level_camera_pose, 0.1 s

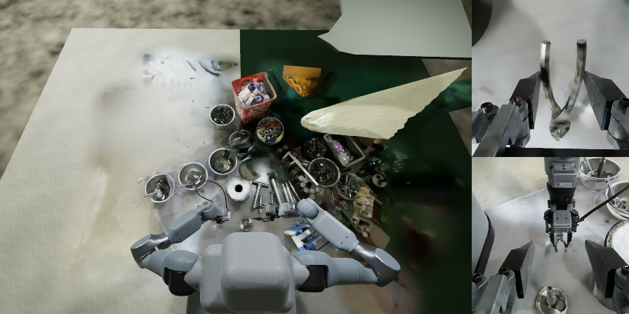R 114 1208 201, -84 54 0, 0 -1 100, 50. L -63 1472 216, 26 97 1, 0 1 -100, 39. Camera 1557, 1 91 41, 100 -1 0
R529802300416554500500499600050 L484868304526597501500501400039

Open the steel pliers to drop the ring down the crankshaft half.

R528801300415553500499499600050 L484874303524597500501500400000
